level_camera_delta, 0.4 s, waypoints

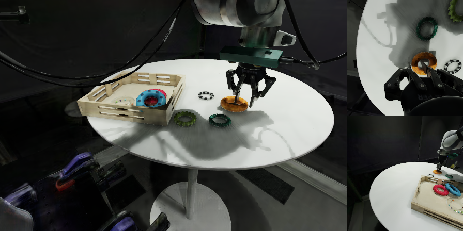R 221 261 497, -1 100 0, -78 0 62, 43. Camera 291, -1 53 85, 100 2 0

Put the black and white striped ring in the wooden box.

R480457517500501500491
